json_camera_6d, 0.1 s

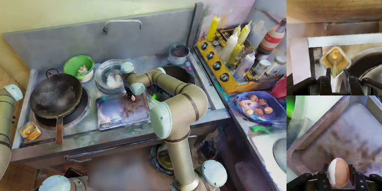R -82 17 1220, 3 57 82, -52 71 -48, 41. L -753 138 971, 2 56 83, -12 -82 56, 26. Camera 1085, -2 -56 -83
{"right": {"position": [-0.082, 0.017, 1.220], "rotation": [0.855, 0.412, -0.316, -0.518, 0.711, -0.475], "gripper": 0.041}, "left": {"position": [-0.753, 0.138, 0.971], "rotation": [-0.993, 0.109, -0.053, -0.120, -0.819, 0.561], "gripper": 0.026}}

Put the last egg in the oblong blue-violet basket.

{"right": {"position": [-0.083, 0.014, 1.219], "rotation": [0.856, 0.412, -0.313, -0.517, 0.713, -0.474], "gripper": 0.039}, "left": {"position": [-0.753, 0.138, 0.971], "rotation": [-0.993, 0.109, -0.053, -0.121, -0.820, 0.560], "gripper": 0.026}}
